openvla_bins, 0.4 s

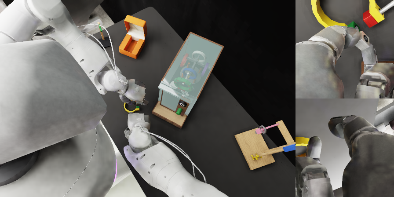R -80 116 915, -24 27 93, -36 87 -35, 19, tips -46 -78 193, -43 -103 192, -23 -75 100, -5 -78 94, 15 -85 83. L -48 22 973, -1 32 95, 99 -12 5, 12, tips -38 87 191, -38 106 191, -17 76 102, 2 79 96, 21 80 84. Camera 948, 0 -37 -93

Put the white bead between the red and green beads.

128 128 128 128 128 128 57 128 128 128 128 128 128 128 128 128 128 128 128 128 128 128 128 128 130 128 128 128 0 128 128 128 128 128 128 128 128 128 128 128 128 128 128 128
